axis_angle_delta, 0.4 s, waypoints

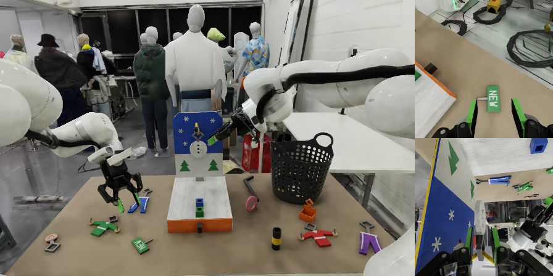R 614 -20 272, 15 76 -63, -98 19 -1, 29. L 381 249 137, -54 -47 -70, -66 75 1, 48. Camera -309 -14 611, 94 1 -34, 1 -100 -2

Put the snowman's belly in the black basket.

right position: 0.6 3.6 -3.0; rotation: -0.92 0.28 -0.28 1.7; gripper: 2.9
left position: 0.0 0.0 0.0; gripper: 4.7
